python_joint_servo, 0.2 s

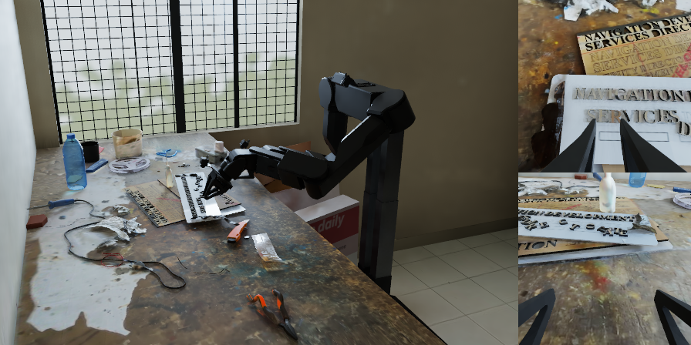R joints 2 6 -3 -112 -6 0 42, 441 -244 43, 93 -1 -37, -1 -100 1, 99. L joints 59 -10 -68 73 54 50 -52, 627 29 74, 68 -9 -73, -10 -99 3, 24. Camera 1046 1679 777, -33 -88 -34, -94 35 0
right.servo_j([0.036, 0.109, -0.047, -1.957, -0.112, 0.005, 0.733])
right.gripper.move(0.099)
left.servo_j([1.033, -0.182, -1.181, 1.271, 0.946, 0.871, -0.902])
left.gripper.move(0.024)

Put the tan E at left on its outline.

left.servo_j([1.029, -0.209, -1.214, 1.375, 0.918, 0.933, -0.936])
left.gripper.move(0.025)
